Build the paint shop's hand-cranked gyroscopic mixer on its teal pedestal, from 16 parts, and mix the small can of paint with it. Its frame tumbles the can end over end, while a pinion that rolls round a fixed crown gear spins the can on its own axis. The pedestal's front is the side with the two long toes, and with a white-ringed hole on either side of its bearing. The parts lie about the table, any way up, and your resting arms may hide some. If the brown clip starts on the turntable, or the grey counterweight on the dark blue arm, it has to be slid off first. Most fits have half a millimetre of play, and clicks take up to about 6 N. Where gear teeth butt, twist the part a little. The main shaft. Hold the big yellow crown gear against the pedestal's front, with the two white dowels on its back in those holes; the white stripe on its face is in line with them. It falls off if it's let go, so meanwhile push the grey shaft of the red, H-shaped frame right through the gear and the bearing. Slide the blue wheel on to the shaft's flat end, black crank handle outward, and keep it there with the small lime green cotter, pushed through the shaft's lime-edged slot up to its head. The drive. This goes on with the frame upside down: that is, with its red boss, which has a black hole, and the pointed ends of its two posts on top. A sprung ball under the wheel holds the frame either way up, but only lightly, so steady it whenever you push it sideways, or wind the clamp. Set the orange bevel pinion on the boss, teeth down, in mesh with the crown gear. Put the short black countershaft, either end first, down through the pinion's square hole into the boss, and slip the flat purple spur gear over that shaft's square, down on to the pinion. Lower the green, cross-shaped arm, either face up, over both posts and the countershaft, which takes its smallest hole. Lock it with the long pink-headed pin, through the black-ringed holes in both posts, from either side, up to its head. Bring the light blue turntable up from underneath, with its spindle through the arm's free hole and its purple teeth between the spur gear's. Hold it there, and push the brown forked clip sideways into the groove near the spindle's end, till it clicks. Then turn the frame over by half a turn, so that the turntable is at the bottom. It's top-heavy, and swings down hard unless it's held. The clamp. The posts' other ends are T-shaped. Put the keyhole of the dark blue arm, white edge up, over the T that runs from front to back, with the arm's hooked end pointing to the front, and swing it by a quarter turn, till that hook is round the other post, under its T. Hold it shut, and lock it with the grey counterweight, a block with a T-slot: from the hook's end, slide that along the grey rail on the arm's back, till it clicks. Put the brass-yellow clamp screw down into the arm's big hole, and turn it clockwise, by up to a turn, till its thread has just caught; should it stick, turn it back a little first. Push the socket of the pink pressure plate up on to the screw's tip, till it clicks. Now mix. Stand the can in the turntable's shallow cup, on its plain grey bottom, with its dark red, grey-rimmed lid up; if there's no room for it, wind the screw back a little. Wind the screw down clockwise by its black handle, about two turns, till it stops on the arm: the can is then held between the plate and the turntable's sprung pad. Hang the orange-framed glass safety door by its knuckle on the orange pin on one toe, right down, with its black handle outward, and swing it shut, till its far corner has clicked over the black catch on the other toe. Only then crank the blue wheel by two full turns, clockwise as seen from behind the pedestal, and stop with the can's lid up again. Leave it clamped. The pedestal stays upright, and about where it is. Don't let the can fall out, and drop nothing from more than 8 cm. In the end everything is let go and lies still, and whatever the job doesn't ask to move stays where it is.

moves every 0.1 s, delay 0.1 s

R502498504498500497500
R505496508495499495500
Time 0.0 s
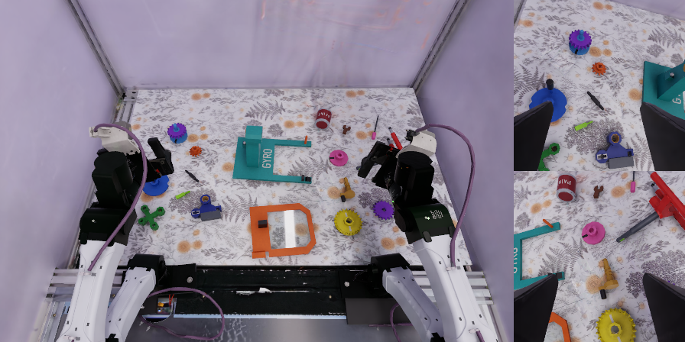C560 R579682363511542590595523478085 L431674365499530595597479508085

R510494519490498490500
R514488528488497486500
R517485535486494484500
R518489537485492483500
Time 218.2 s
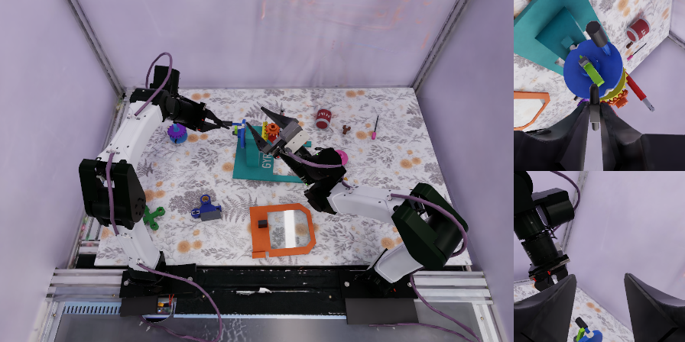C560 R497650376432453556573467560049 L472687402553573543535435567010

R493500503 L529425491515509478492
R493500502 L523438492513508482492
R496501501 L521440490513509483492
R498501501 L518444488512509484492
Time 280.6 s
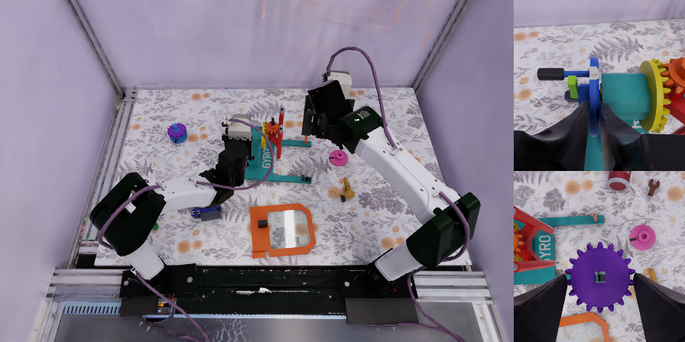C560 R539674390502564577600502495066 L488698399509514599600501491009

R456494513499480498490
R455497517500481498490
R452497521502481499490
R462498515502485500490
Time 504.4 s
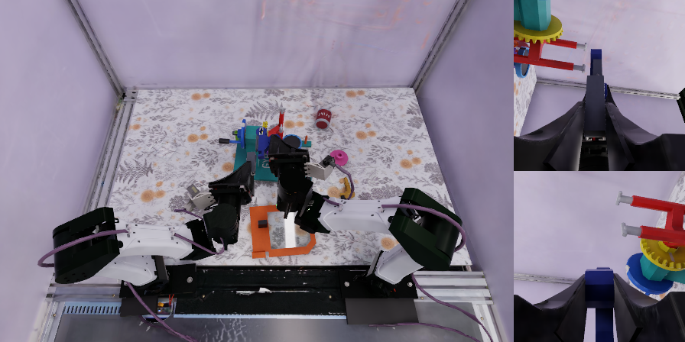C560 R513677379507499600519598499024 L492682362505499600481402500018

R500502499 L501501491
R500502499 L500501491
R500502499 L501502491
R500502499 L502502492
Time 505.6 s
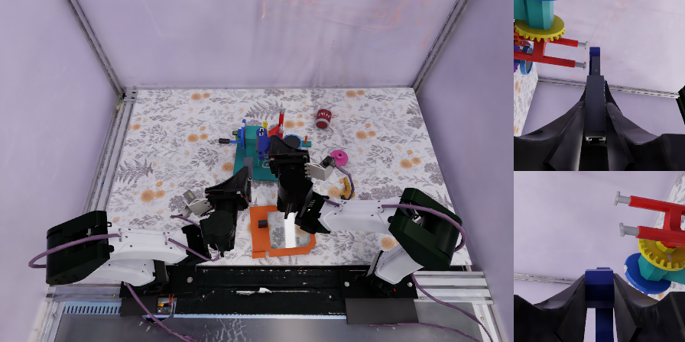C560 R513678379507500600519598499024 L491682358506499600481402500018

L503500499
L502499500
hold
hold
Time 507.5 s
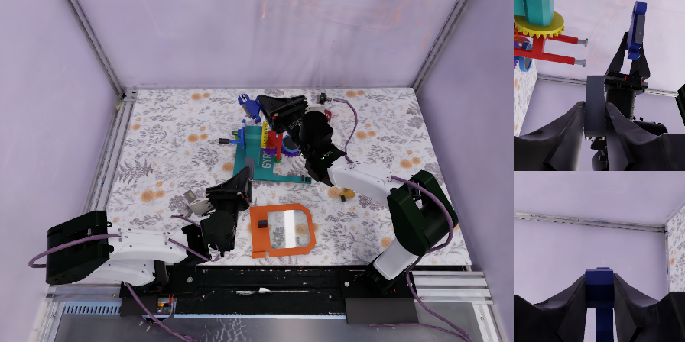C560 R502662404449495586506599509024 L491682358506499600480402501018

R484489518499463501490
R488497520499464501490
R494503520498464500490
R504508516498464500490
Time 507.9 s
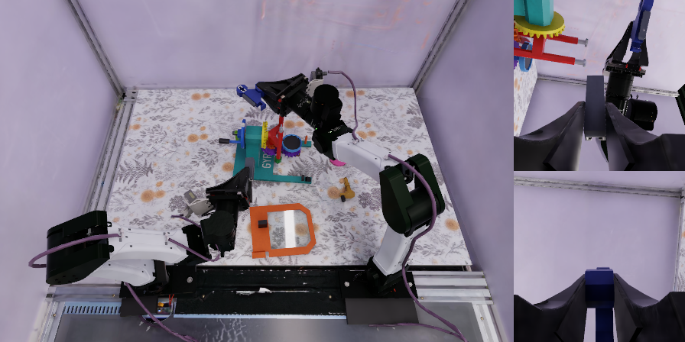C560 R501661414427495568502600508024 L492682358506499600480402501018

R512508514499464500490
R521510509499465500490
R527512506499466499490
R521510499499472499490
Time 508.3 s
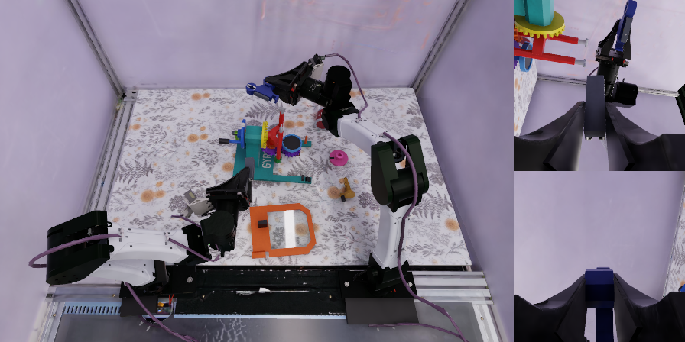C560 R508666422411496545499600506024 L492682358506499600480402501018

R524511496499474498490
R525511493499476498490
R527511495499478498490
R525511497498482498490
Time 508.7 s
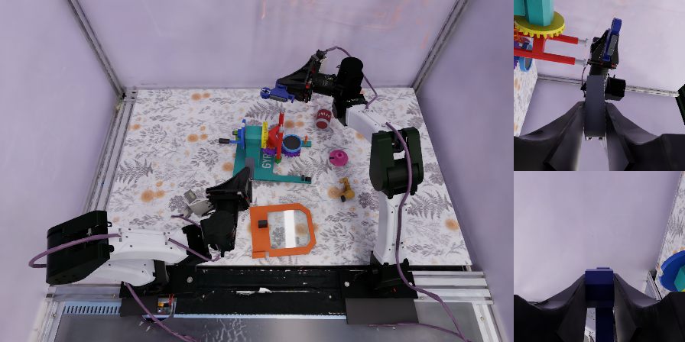C560 R515669422403497525498600506024 L492682358506499600480402501018

R521513498497486498490
R515513497498488498490
R511512497498490499490
R509511499499492499490
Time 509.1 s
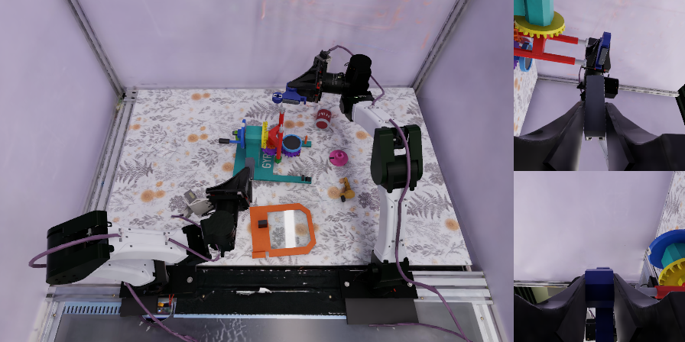C560 R521672422401498516499600504024 L492682358506499600480402501018

R510510501499494499490
R510508502500495499490
R508508502501497499490
R505509502
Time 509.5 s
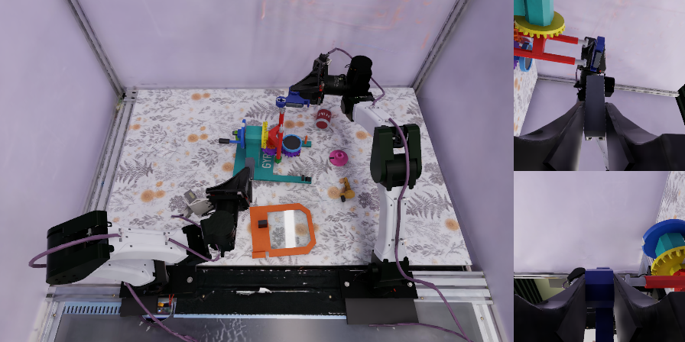C560 R523675421401499511499600502024 L492682358506499600480402501018

R503510503
R503509503
R502509503
R502508503
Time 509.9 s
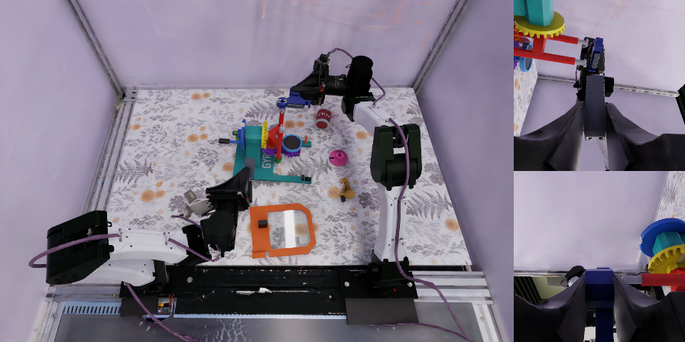C560 R523676422401499511499600503024 L492682358506499600481402501018

R502506503
R502506503
R503506503
R502505502
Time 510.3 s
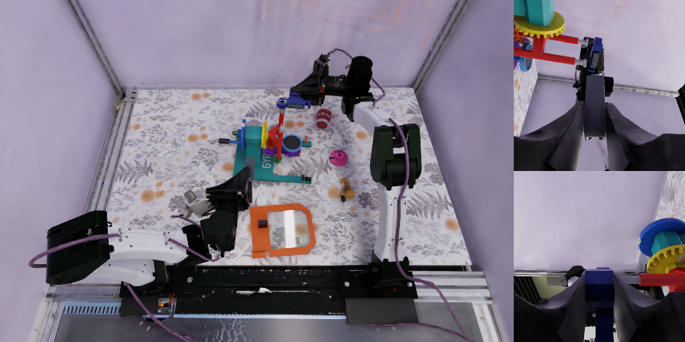C560 R523677422401499510499600503024 L492682358506499600481402501018

R502502502
R502498501
R501496500
R500497500
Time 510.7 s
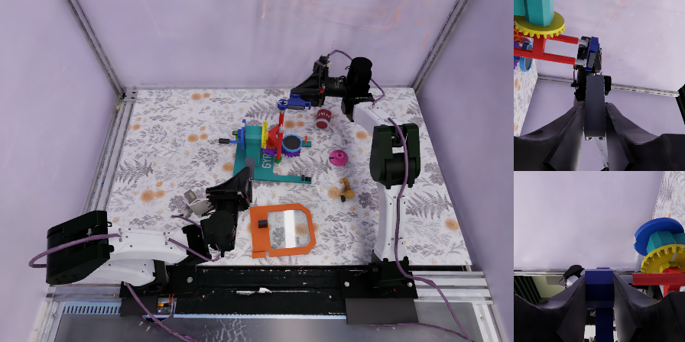C560 R524678422400499510500600503024 L492682358506499600481402501018

hold
hold
R499500499
R499502499
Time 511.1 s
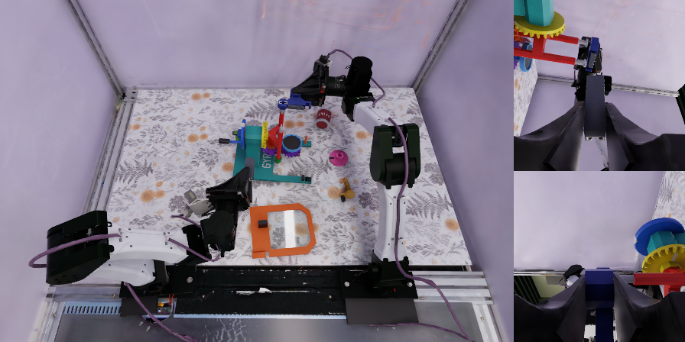C560 R524678422400499510500600503024 L492682358506499600481402501018

R499503499499499500490
R498504499
R498505499
R498506499
R498507500
R498508500
R498509500
R498508499
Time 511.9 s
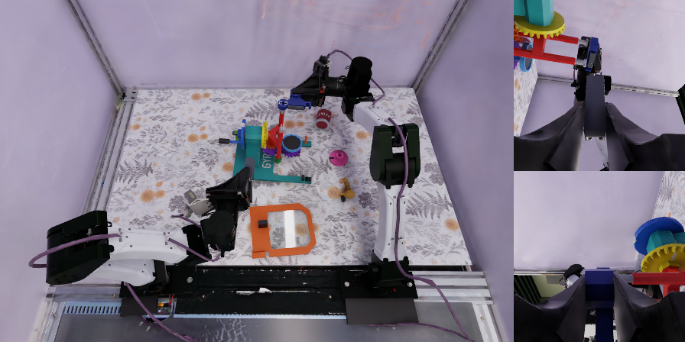C560 R524679422400499509500600502024 L492682358506499600481402501018

R498508499
R498508499
R498508499
R498508499
R498507499
R498506498
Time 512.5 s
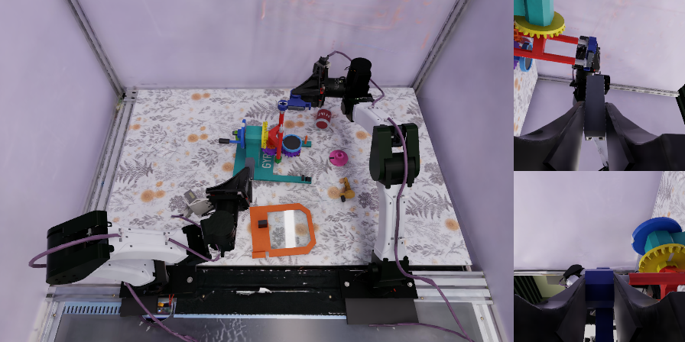C560 R524680422400499509500600502024 L492682358506499600481402501018

R498506498
R499506498
R499505499
R500504499
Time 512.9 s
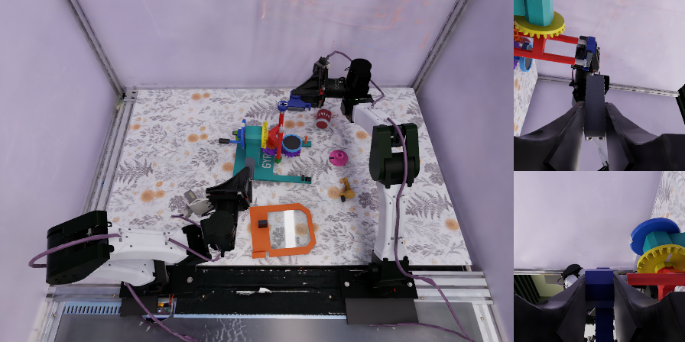C560 R524680422400499509499600503024 L492682358506499600481402501018

R500503499
R500503500
R500503500
hold
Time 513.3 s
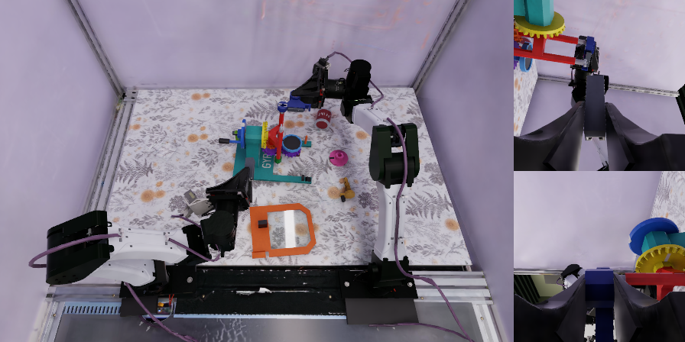C560 R523681422400499509499600503024 L492682358506499600481402501018

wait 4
R500501499
R500502499
R499503499
R499504499
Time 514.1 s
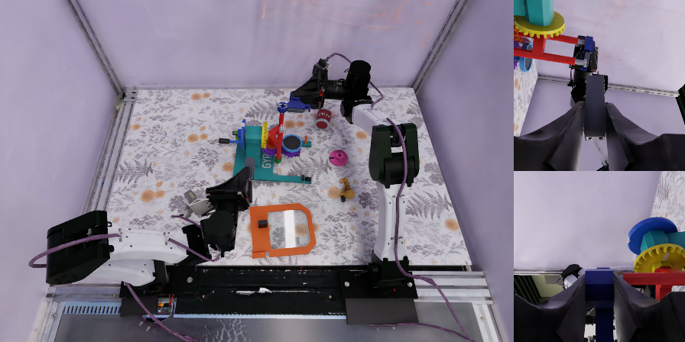C560 R523682422400499509500600502024 L492682358506499600481402501018

R499505500
R500507500
R500509500
R500510500500500500490
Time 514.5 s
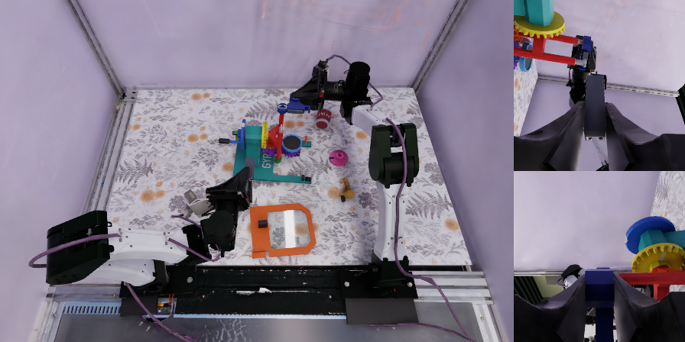C560 R523683422400500509500600501024 L492682358506499600481402501018

R500508500
R500504500
hold
hold
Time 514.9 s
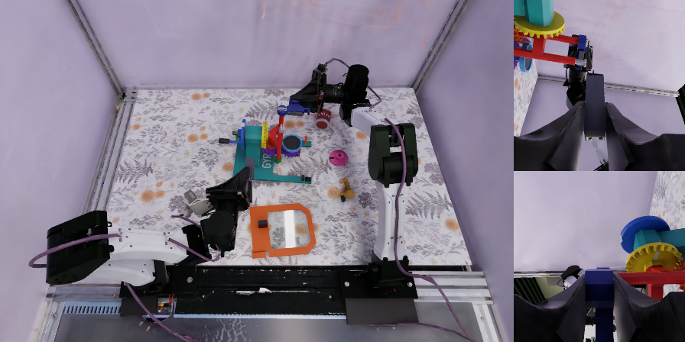C560 R523686422400500510500600499024 L492682358506499600481402501018

hold
hold
hold
hold
hold
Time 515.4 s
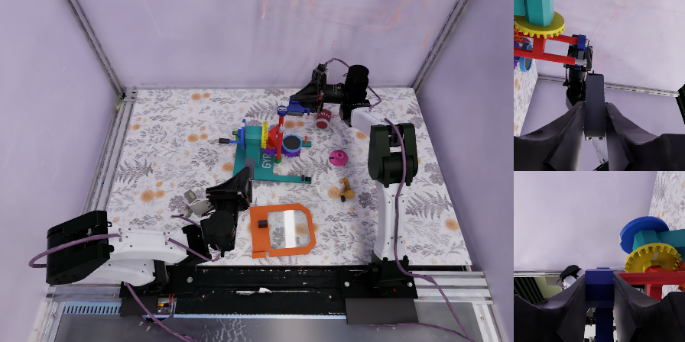C560 R523686422400500510500600501024 L492682358506499600481402501018

hold
R502500500500502500490
R503499500500505499490
R505499499499508499490
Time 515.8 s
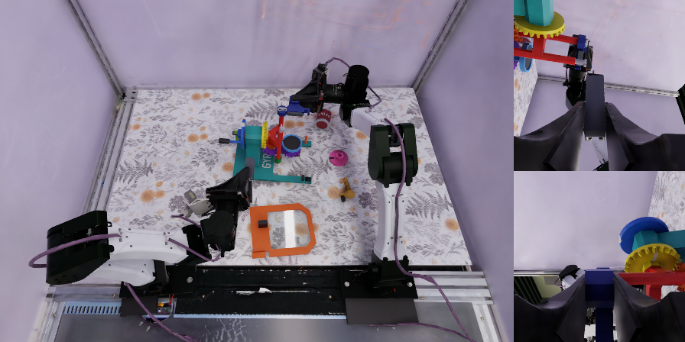C560 R524686422401499510499600500024 L492682358506499600481402501018

R505498497500510499490
R506498496501514499490
R506497494502517500490
R506497492502521500490
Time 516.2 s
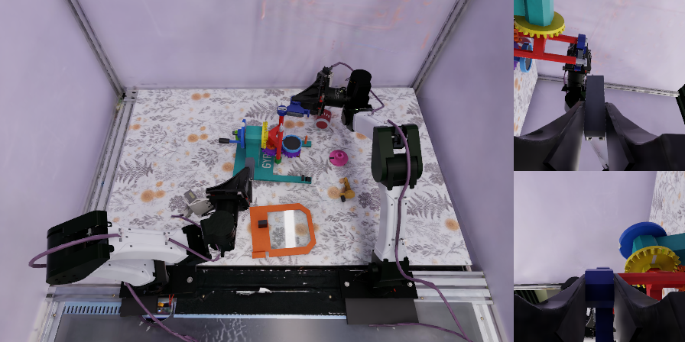C560 R525686422403500523500600498024 L492682358506499600481402501018

R506497491502523500490
R505497490502524500490
R505497490502525500490
R506498490501526500490
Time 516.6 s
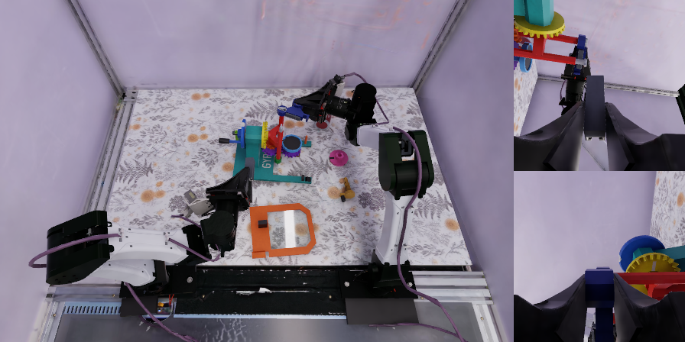C560 R527686419412499547499600500024 L492682358506499600481402501018

R506498490500527500490
R506499491499527500490
R505499491499528500490
R505500491498528500490
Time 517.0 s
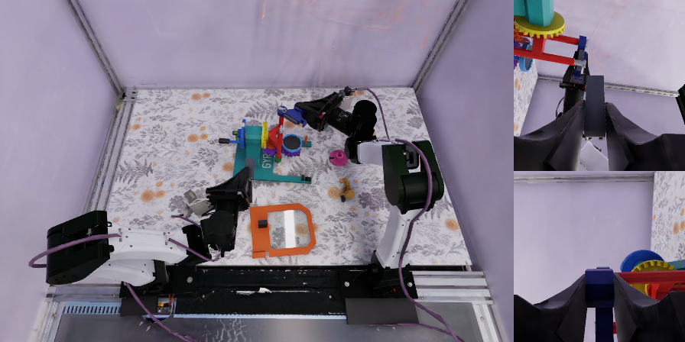C560 R529685415427498568499600502024 L492682358506499600481402501018

R504500491498529500490
R504500491497529501490
R503500491498529501490
R502500491497529501490
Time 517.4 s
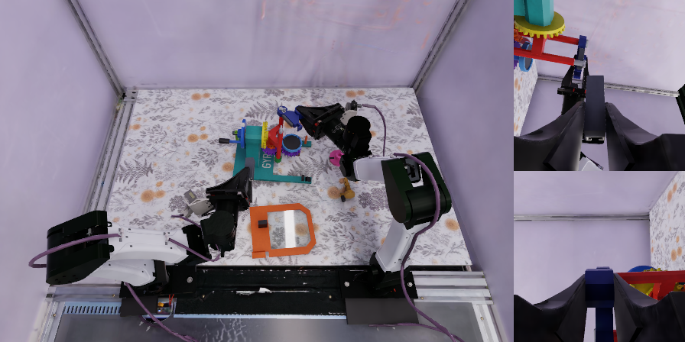C560 R530685412448498585499600502024 L492682358506499600481402501018

R502500491497527501490
R502499493498522501490
R501499493498520501490
R501499493498519501490
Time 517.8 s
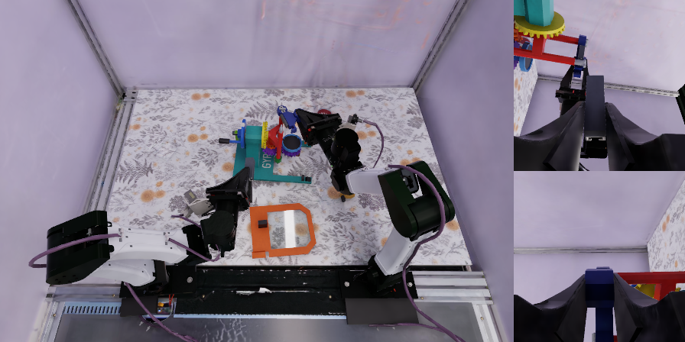C560 R530686409468498595498600501024 L492682358506499600481402501018

R501499492498517501490
R501498492498515500490
R500498493498512500490
R501498494499511500490
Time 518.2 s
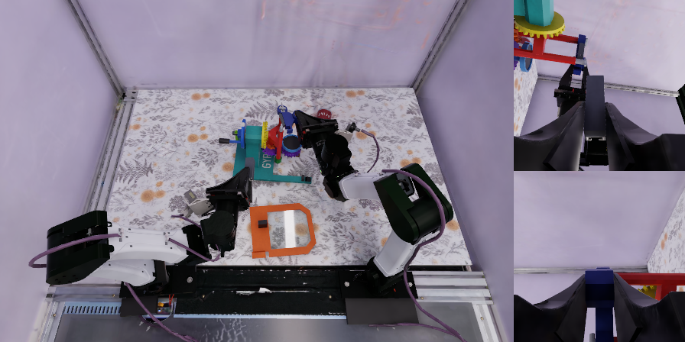C560 R530686408482498598498600501024 L492682358506499600481402501018

R501498494499508500490
R501498495499506500490
R501498496499504500490
R501497496499503500490
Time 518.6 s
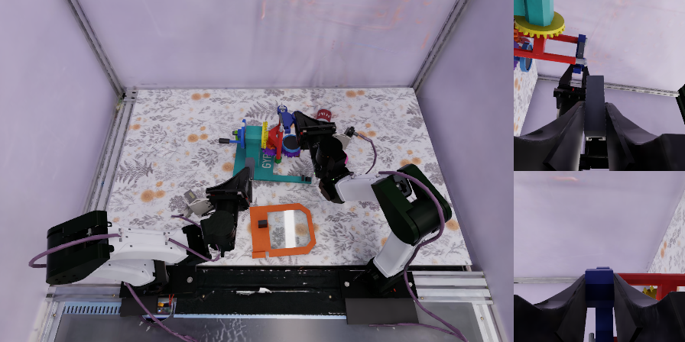C560 R529686407488499599498600501024 L492682358506499600481402501018

R501497496
R501498496
R501498497
R501498498
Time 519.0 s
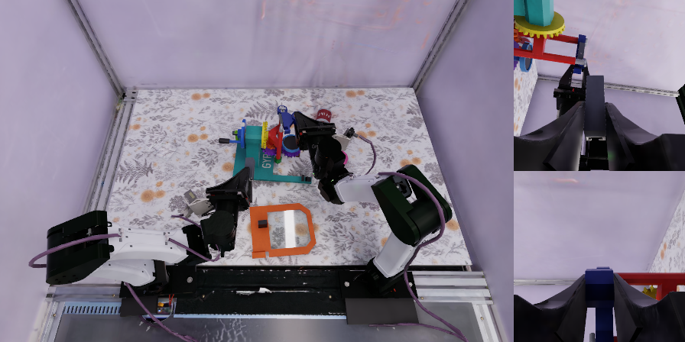C560 R529686406489499599498600501024 L492682358506499600481402501018

hold
hold
hold
hold
